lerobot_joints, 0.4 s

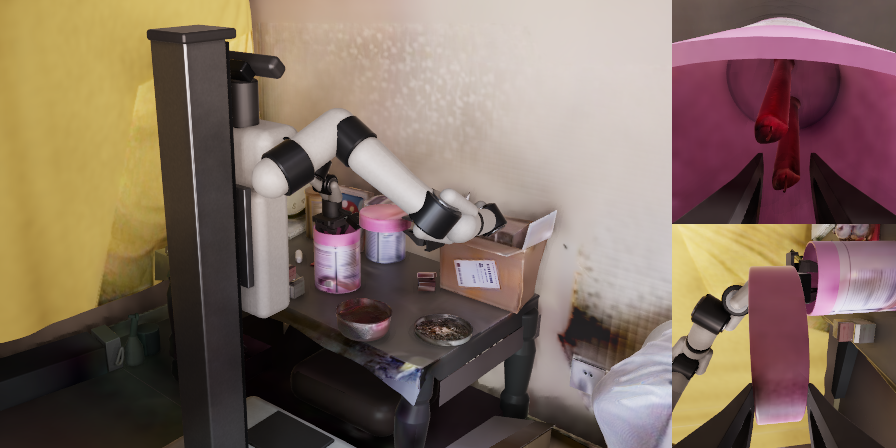R joints -22 56 -27 -92 106 68 -37, 409 -125 259, 9 99 -12, -1 -12 -99, 32. L joints -57 38 -77 -89 1 40 -53, 451 156 122, 1 0 -100, -100 1 -1, 30. Camera -1063 -1122 905, 72 60 -34, 64 -77 0
{"right_j1.pos": -21.8, "right_j2.pos": 56.4, "right_j3.pos": -27.3, "right_j4.pos": -92.2, "right_j5.pos": 105.9, "right_j6.pos": 67.7, "right_j7.pos": -36.7, "right_grip.pos": 36, "left_j1.pos": -57.5, "left_j2.pos": 37.7, "left_j3.pos": -77.3, "left_j4.pos": -89.1, "left_j5.pos": 0.5, "left_j6.pos": 40.4, "left_j7.pos": -52.8, "left_grip.pos": 33}

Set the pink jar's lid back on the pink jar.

{"right_j1.pos": -24.1, "right_j2.pos": 53.8, "right_j3.pos": -31.7, "right_j4.pos": -92.6, "right_j5.pos": 110.5, "right_j6.pos": 64.1, "right_j7.pos": -28.7, "right_grip.pos": 0, "left_j1.pos": -65.7, "left_j2.pos": 42.0, "left_j3.pos": -77.5, "left_j4.pos": -95.9, "left_j5.pos": 3.9, "left_j6.pos": 42.7, "left_j7.pos": -58.0, "left_grip.pos": 33}
